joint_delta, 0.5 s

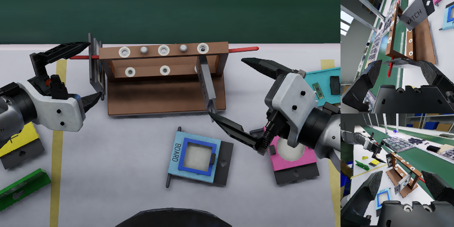R joints -21 -41 -18 -42 51 63 36, 266 -73 192, 51 82 -26, 85 -53 0, 82. L joints -30 80 -36 -4 -19 -21 -25, 313 130 117, 56 -71 -43, -69 -12 -71, 82. Camera 87 5 847, 22 1 -98, 0 -100 -1

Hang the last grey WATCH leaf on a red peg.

L575385493330836637737501
